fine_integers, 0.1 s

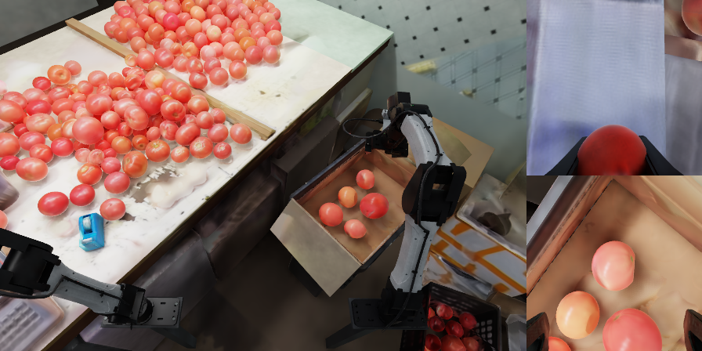R 486 -386 122, 24 -5 -97, -17 -99 0, 86. L 50 792 170, 19 37 -91, 90 -44 1, 32. Camera -165 27 923, 57 -2 -82, 0 -100 2
48558,-38638,12224,30803,-2622,3892,8595,5050,79219,16974,-24387,-15209,-5393,3161

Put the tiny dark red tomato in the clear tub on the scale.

48538,-38636,12193,30806,-2622,3861,8596,4610,79729,15046,-24374,-15276,-5221,2928
